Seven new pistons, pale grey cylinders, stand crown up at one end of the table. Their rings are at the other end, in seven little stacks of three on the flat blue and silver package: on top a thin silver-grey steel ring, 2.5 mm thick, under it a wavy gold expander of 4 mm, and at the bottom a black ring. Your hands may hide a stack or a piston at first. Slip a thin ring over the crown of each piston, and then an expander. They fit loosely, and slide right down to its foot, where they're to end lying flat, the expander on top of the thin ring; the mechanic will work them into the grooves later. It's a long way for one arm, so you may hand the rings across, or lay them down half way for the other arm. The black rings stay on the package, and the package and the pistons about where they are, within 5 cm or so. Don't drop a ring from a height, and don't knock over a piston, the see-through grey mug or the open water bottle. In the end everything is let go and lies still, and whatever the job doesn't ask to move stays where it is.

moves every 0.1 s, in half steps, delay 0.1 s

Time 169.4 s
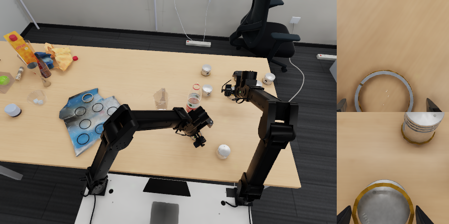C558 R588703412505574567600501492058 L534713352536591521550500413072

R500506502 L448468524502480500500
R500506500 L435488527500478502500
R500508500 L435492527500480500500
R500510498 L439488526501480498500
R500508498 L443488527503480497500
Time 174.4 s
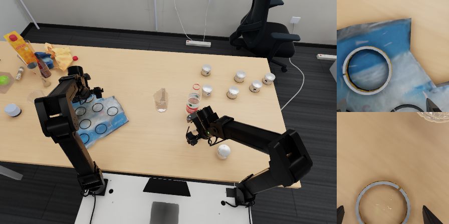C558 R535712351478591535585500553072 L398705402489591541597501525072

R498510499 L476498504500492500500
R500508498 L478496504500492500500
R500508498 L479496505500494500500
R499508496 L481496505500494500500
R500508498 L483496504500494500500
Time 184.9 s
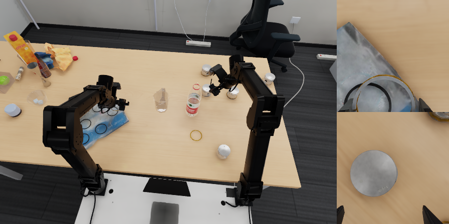C558 R565700411469588536579503561072 L435706389504591541599501489058

R539498444502500500500 L535496485502510500490
R526500440 L535496483502510500490
R517502436502500500500 L535496483502510500490
R503504433 L535496483502510500490
R499504432500500500500 L535496483502510500490
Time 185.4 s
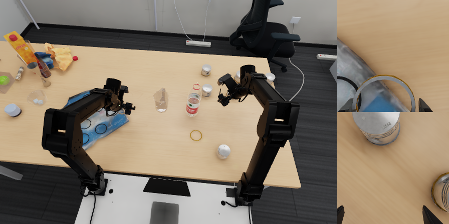C558 R572701396471589535580503560072 L444706384508591541598500480058

R495506433 L535496483502510500490
R493508434502502500500 L535496483502510500490
R489508433502504500500 L535496483502508500490
R485508434 L534496481502508500490
R483510434500504498500 L534498481502510500490
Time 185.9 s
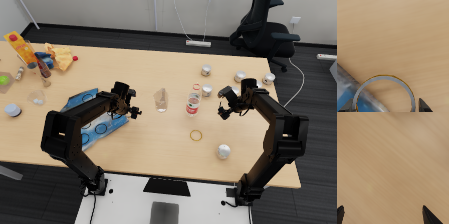C558 R570703377471589535581503559072 L453706379512591540596500471058

R483512434 L534498481502510500490
R481512435 L535498483502510500490
R479510435500504498500 L535496483502508500490
R473512437 L534496481502508500490
R470512440498504499500 L534496481502510500490
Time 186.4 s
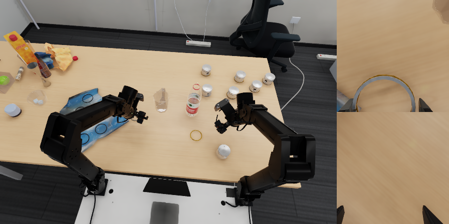C558 R564706360473590535582502558072 L462707374515591539593501463058

R465512443498506499500 L532498481502510500490
R459512446498506499500 L535498483502508500490
R450512459498506499500 L535498483502508500490
R443510469500506498500 L535498483502510500490
R444506481500508498500 L531498484500508500490
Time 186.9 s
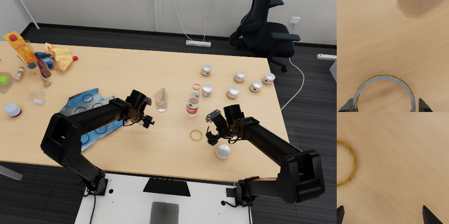C558 R552708349475590534582501557072 L470707369519591538589501455058

R452504492500508498500 L528498487500506500490
R463506499500506498500 L522498490500506500490
R480502501 L512498497
R484502502 L510498498
R482502503 L512498497500502500490
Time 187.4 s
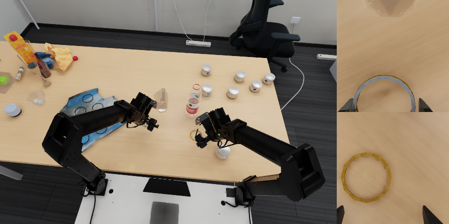C558 R543709347476591535584501555072 L475707367520591537587501451058

R480500501500504500500 L514498497
R484500502 L510498498502502500490
R486502502 L508496498
R488502501 L508498500502504500490
R488500501 L508498498
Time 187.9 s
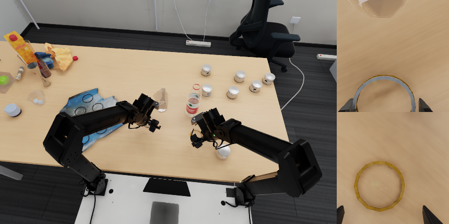C558 R538709347476591534584502554072 L477707366521590537586501450058

R488500503 L510498498
R494502501 L506498499
R499502502
hold
hold
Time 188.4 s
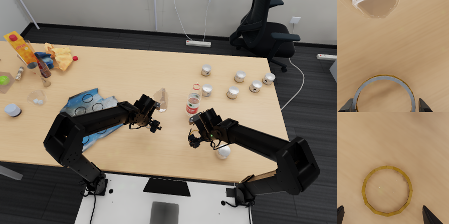C558 R536710347476591535584502554072 L478707365522590537586501449058

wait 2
R495514512
R489528521500498498500
R490530519500496500500 L514500497500504500490
R493524514 L527502493500508500490
R498514507502496500496 L535502491498510500490
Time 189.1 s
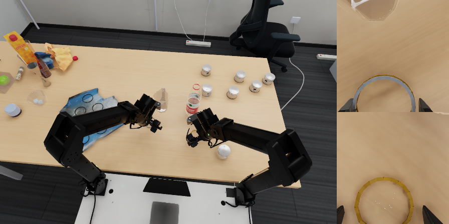C558 R535715351477591535584501554072 L481707365522590537584501446058

R500506500 L533502493500508500490
R502502500500498500475 L533502492500508500490
R503504497498498500477 L533502492500508500490
R501502498498498500488 L533500493500508500490
R501502498498498500488 L533502492500508500490
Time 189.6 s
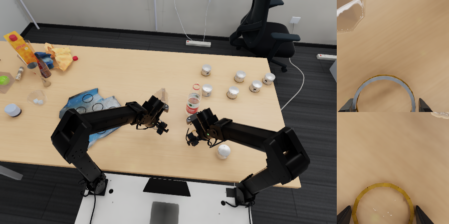C558 R535715351476591535584501555058 L489708363525590535580501440058

R501490498498500500488 L533502492500508500490
R501476498 L533502492500508500490
R515458502502498501490 L533502492500508500490
R529448509505496503490 L535502491500508500490
R549456514505494503490 L535502491500508500490
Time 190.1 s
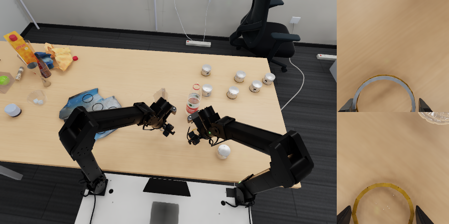C558 R537709352475590536583501556058 L497708361527590533576501435058

R560466518503494503490 L533502492500508500490
R563472519503492503490 L531502492498508500490
R561470519505492505490 L533502492498508500490
R559472522505490505490 L532502490498508500490
R558472524505490505490 L532502488498510500490
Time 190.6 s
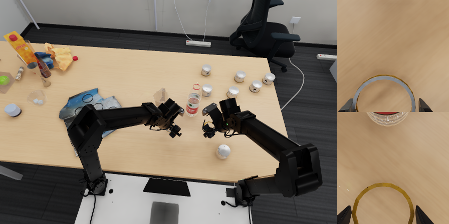C558 R552703357472588538582502557058 L504708360529590532572501431058

R554472532505490505490 L532502488500510500490
R550474535505490505490 L534504487498510500490
R546474542505492505490 L534504487498510500490
R541474545505492505490 L532502488498510500490
R532476552506492507490 L532502488498510500490
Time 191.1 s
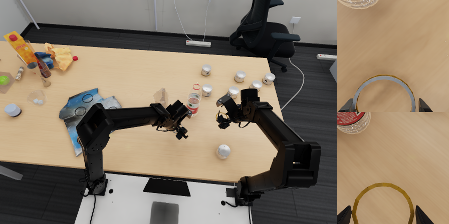C558 R566696368467585541580502561058 L513709358531590529567501426058

R527478557504490507490 L534502487498510500490
R516480562504490507490 L534504487498510500490
R510484563506492507490 L534504487498512500490
R498490565506494507490 L532504488498512500490
R491494568504494507490 L531502486498510500490
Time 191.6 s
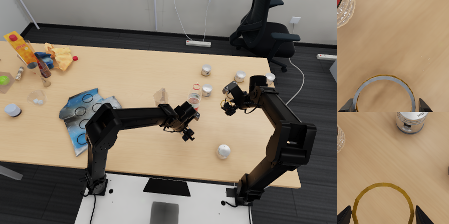C558 R571693382462582543577502564058 L521709357533590527562501422058

R481498569506494507490 L533502485498510500490
R472502567506494507490 L533502485498512500490
R465506565506494507490 L532504488498512500490
R463510565506494509490 L532504488498510500490
R460510562508494508490 L531506486498510500490
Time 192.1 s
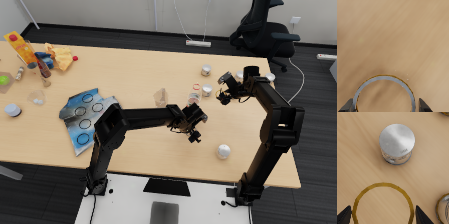C558 R566696400457579544573502568058 L529710355535590525556501417058

R463510557508496508490 L529508486498510500490
R473502540506498507490 L520506489498508500490
R477500533503498505490 L510510491498508500490
R479498530503498505490 L507512494498506500490
R476502529503496505490 L507514494500506498490
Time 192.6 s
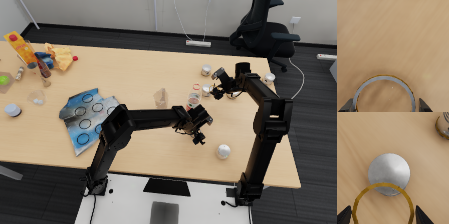C558 R560699410454576545572502569058 L533712353535591522552501415058

R479500524503496505490 L507510496500506498490
R485498520 L507508496500506498490
R488494511 L505506495
R491498506 L505504497
R493504504 L503508495
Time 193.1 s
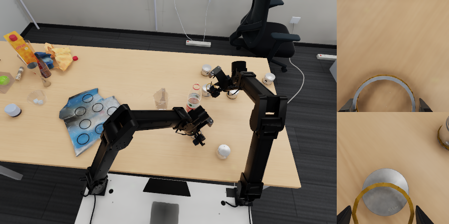C558 R558701414452575546571502570058 L534714353536591522550501414058

R493508504 L503510495
R493510504 L501510496
R492510502 L500510494
R494504501 L500508494
R494498501 L501504496
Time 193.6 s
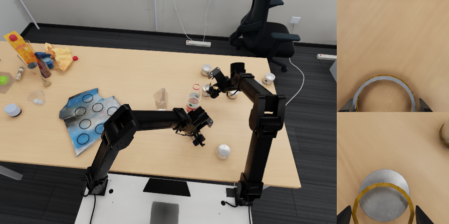C558 R558704415452575546571502570058 L534715353536591522550501414058

R496496501 L501502496
R496496501 L501502496
R496494501 L503502495
R496494501 L501502496
R496496501
R496496501
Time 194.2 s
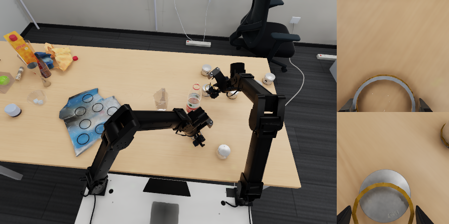C558 R557703415452575546571503571058 L535716353537591521550500413058

R498496500
hold
hold
hold
R499502504 L500500500500500500516
R496504507 L500500500500500500516
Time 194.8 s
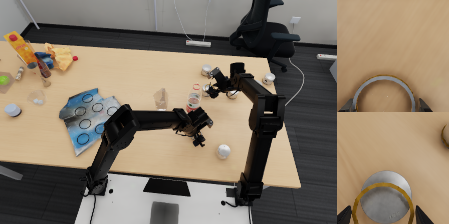C558 R557703415451574546571503571058 L535716353537590521550500413062

R494506510 L500490498500500500511
R494510508 L499480502
R494508508 L497468503500496502500
R494508508 L497458505500494500500
R497506505 L489458505502492500500
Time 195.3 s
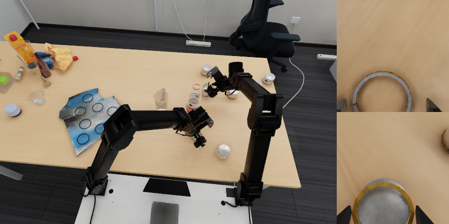C558 R555704417451574546570503571058 L535712352536591521549500413072

R500504502 L481464505502490500500
R502504501 L471472507502488500500
R502504501 L465480507500488500500
R502504500 L463484509500490500500
R500504500 L463486509502490500500
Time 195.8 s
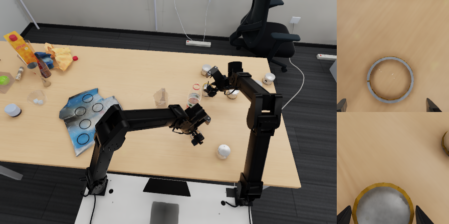C558 R555704417451574546570503571058 L530707352535591522554500416072

R500506502497502495490 L463486509502490500500
R499506502494502493490 L465486509502488500500
R498508500489500488490 L468486510501488498500
R498510499484500486490 L466488511501490498500
R500516494483500484490 L466488511503490497500
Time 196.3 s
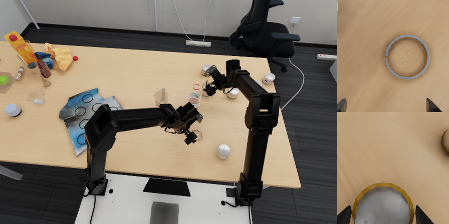C558 R554704419456579543571502570058 L520706353533591524559500419072

R502520491483500484490 L468486510504490499500
R504520493484500486490 L468486510502490500500
R504520493487500489490 L465488509502490500500
R504522491492498492490 L463490508502488500500
R502522493495498495490 L463490508502488500500
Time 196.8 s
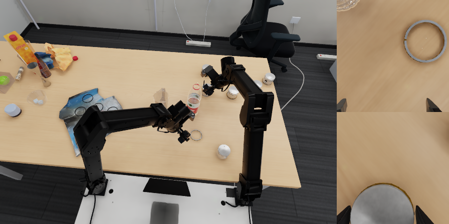C558 R554708418463586535571502570058 L512704353532591527564500423072

R501514496497500497515 L463490509502490500500
R501508496498500499515 L464490511502490500500
R501490496500500498511 L465490509502490500500
R503478495 L465488507502490500500
R509454494 L463490508502490500500
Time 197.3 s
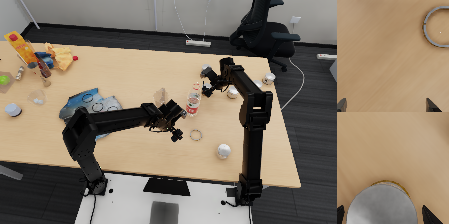C558 R554709418464587533571503570072 L504702354531591529568500427072

R512430491500502498500 L461490510502490500500
R535440476500504498500 L463492508500490500500
R555464463498506499500 L463492508500490500500
R565490456496506499500 L462492506500490500500
R565498454 L464492505500490500500
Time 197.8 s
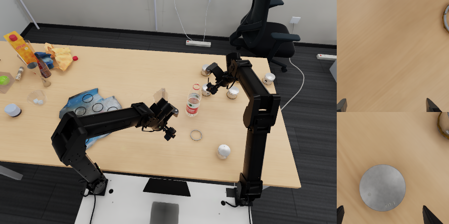C558 R563699413466588533574503567072 L495701355529590531573501432072

R551498450500502500500 L464492503500490500500
R537496445502502500500 L462492504500490500500
R521498439 L462492506500490500500
R514502434502502500500 L464492505500492500500
R503504431 L464494503500492500500
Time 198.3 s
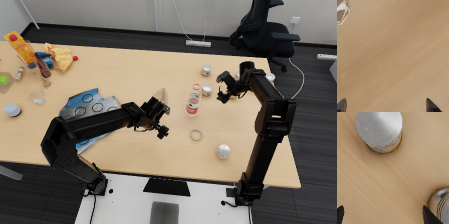C558 R572701398468589533576504565072 L487699356527590533578500437072

R497504433502504500500 L464494503500492500500
R493506434 L464492503500492500500
R489508435501504498500 L464492503500492502500
R485508434500506498500 L462494504499492502500
R483508434500506498500 L462494504499492502500
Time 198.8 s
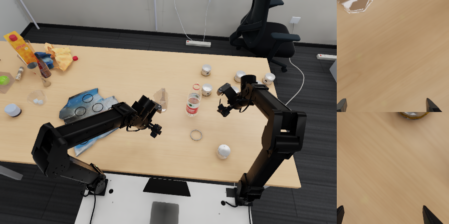C558 R569703380469589534578503563072 L478698356525590535581500442072

R481510435500506498500 L462494504500492500500
R481512435500506498500 L463494501500492500500
R477510436500506498500 L463494501500492500500
R475510436500506498500 L464494503500494500500
R470510440500506498500 L464494503500494500500
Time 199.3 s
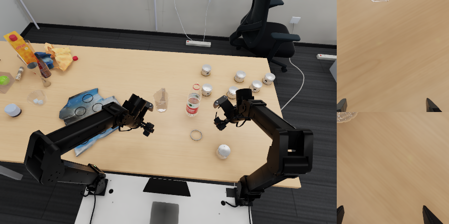C558 R564705366471589534580503560072 L470696357523590537585500447072

R466512441500506498500 L464494503498494500500
R460512448500508498500 L477496500
R453512454497508497500 L489500499
R444510469498508499500 L498500499
R441508480500508498500
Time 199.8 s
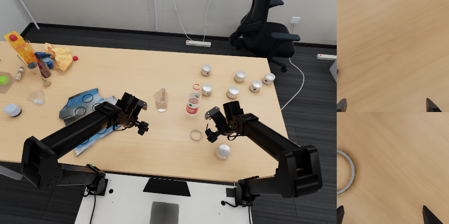C558 R551707352474590534581502558072 L465696357522590537586500449072

R440506493500510498500
R448508499500510498500
R462506504500508498500
R470510506500506498500
R478514504500506498500
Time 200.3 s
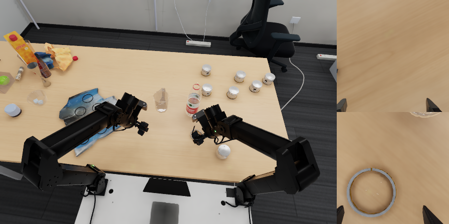C558 R539709351476591534583502555072 L465696357522591536586500449072

R482516503
R486512503
R488510503
R492508502
R497510503
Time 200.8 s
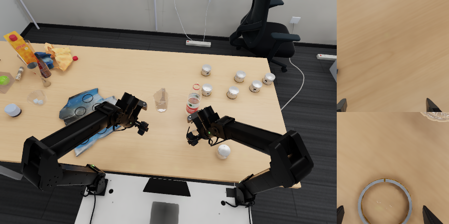C558 R534712351476591534584502554072 L465696357522591537586500449072

R501514504
R502518501
R504514499
R504506499
R504504501
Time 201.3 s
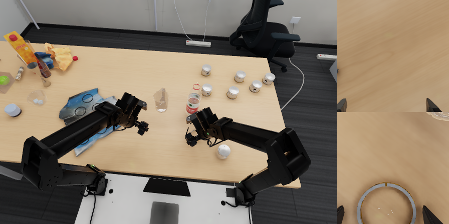C558 R534714351476591534584502554072 L465696357522591537586500449072

R504504499
R506504499
R506504499
R504502499
hold
hold
